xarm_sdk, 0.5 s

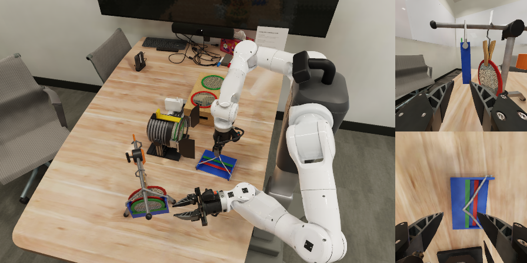R 303 -11 82, 1 0 -100, 15 99 0, 74. L 381 380 159, 90 43 -2, 43 -90 -2, 33. Camera 182 810 1042, 19 -67 -71, -96 -27 0
right.set_servo_cartesian([303.4, -10.8, 81.8, 179.8, 0.3, 171.4])
right.set_gripper_position(765)
left.set_servo_cartesian([380.8, 380.0, 158.8, -137.4, -88.7, -16.9])
left.set_gripper_position(338)

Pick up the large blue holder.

right.set_servo_cartesian([306.9, -10.9, 29.2, 179.8, 0.0, 171.5])
right.set_gripper_position(770)
left.set_servo_cartesian([380.9, 379.9, 158.9, -138.0, -88.6, -16.3])
left.set_gripper_position(355)
